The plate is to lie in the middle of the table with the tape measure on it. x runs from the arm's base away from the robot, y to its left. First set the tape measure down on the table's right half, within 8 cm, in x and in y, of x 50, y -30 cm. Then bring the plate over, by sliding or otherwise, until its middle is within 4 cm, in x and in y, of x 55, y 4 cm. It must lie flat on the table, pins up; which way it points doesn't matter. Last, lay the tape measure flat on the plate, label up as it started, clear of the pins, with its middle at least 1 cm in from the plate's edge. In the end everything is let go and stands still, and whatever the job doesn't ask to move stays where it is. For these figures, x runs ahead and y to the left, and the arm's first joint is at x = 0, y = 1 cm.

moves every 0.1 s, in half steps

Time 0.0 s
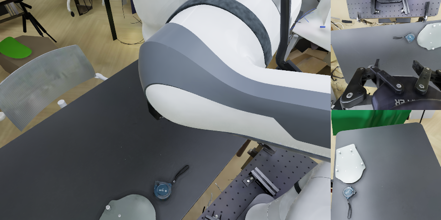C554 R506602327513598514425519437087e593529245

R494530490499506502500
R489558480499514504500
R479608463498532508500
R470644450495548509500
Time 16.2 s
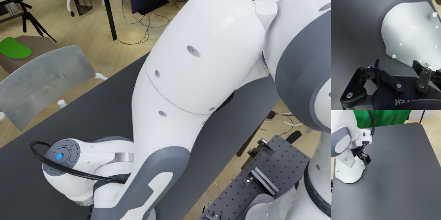C554 R450679291500600499504499400087e535533298

R504494501
R504494501
R504494501
R504494501
R504494501
R504494501
R504494501
R504518501502500501473
R504544501502500501473
R504562499500500500474
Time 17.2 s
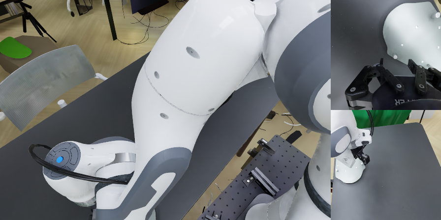C554 R451680292500600502504502400064e534534298

R502574494496500501492
R497572489492500500500
R495564488492500500500
R490550491491502502500
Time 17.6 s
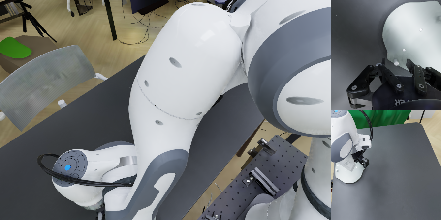C554 R453687292501600503505503400060e531536300

R486540492493502502500
R483530493495502503500
R485526494
R486522492
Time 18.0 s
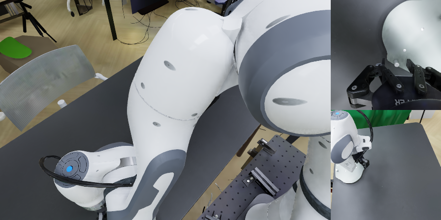C554 R452689292501600502504502400060e529538301

R488522492493500502500
R487522494493500502500
R487522494493500502500
R489522495
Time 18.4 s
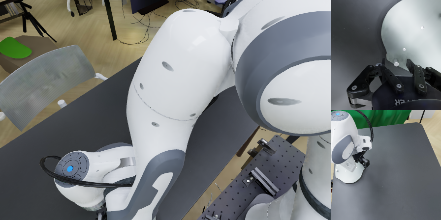C554 R452690292500600501504501400060e528538301

R493518496
R494512498
R496504499
hold
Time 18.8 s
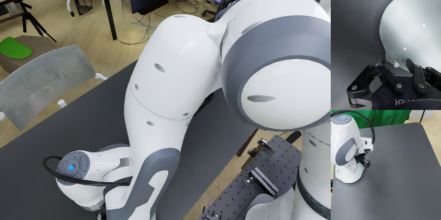C554 R451692291500600499503499400060e526541303

R501492502
R503492503
R503494503
R503494503
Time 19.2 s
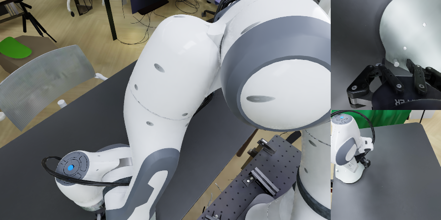C554 R450692291500600499504499400060e526541303

R503494503
R503494503
R503494503
R503494503
R503494503502500499460
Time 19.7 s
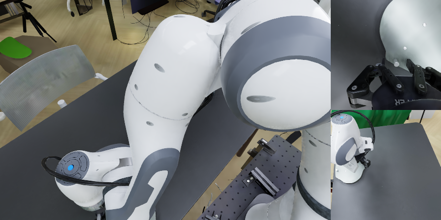C554 R450692291500600499504499400059e526541303

R506494502502500499460
R506496502502500499460
R506496500501500498460
R508498500501500498476
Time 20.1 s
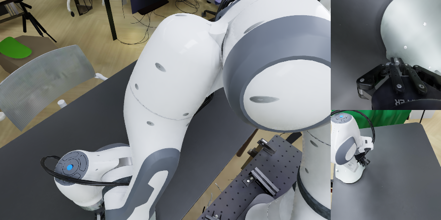C554 R450692291499600499505499400016e527540303

R509500498501500498483
R508500500501500498486
R508500500501500498486
R508500500501500498486
R508500500
R506500500
R504500499
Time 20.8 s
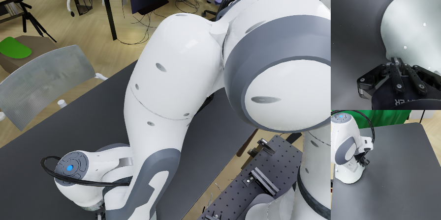C554 R450692291500600500505500400014e527540303

hold
R501478498
R501454498
R498454499
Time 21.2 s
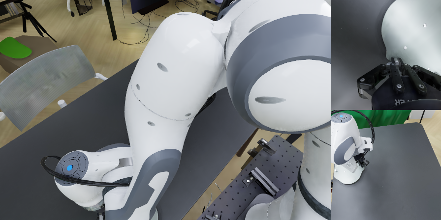C554 R453691291503600500505500400014e527539302

R490456499
R481460501500502506490
R477464502500502508490
R479468517500504508490
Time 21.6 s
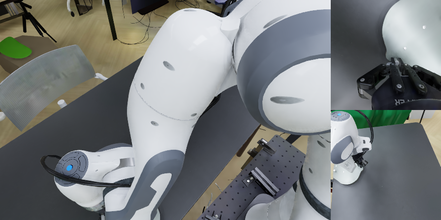C554 R454690291504600500505500400014e529538301

R483468533500506508490
R490472566500510508490
R497474593500514508490
R506474620500518508490
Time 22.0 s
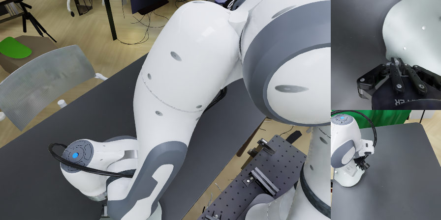C554 R457689298504600499499499400015e532537303

R510476636502524509490
R512476644502528509490
R513478647504530509490
R512478644504532509490
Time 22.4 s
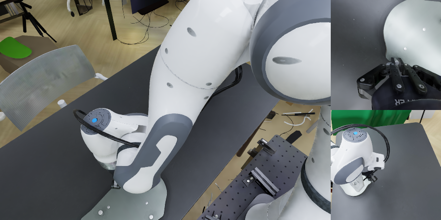C554 R463688318504600498485499401015e537536308

R510480644504534509490
R508480643504536509490
R505480647504536509490
R501480652504536509490
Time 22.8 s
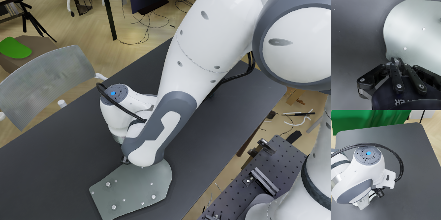C554 R470688337504600498467499406015e541536312

R501482654504534509490
R502484656504532507490
R504490657502532507490
R504496657501528504490
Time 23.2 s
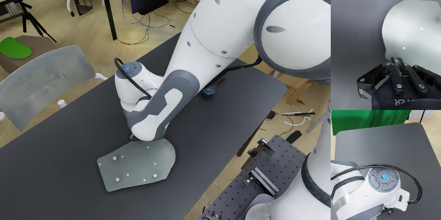C554 R476686356502600500452501412015e544537316

R504500659500526506490
R503504661500520506490
R503508661500514506490
R501508652500510506490
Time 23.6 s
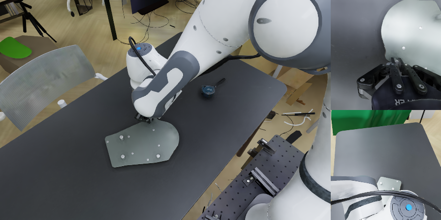C554 R481685375502600500444501417015e547540322

R500508643501506504490
R495510621
R491510601
R487516577
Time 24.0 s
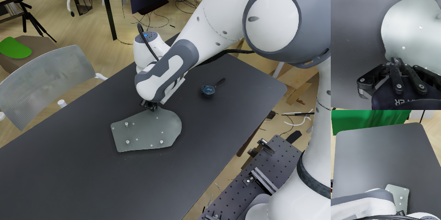C554 R484685389502600500442501418015e548544327

R485522560
R485526548
R484528543
R484528541
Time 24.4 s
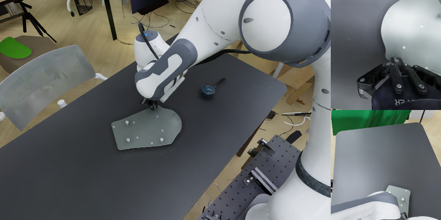C554 R484687391502600499442500419014e548546329

R485528539
R485526539
R485526537
R485522537
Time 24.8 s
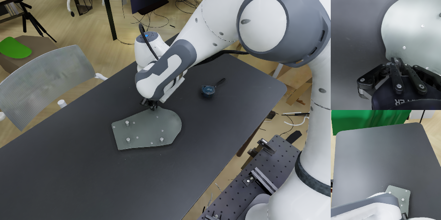C554 R484688391502600498442500419014e548547330

R486520536
R486518536
R486518536
R486518536
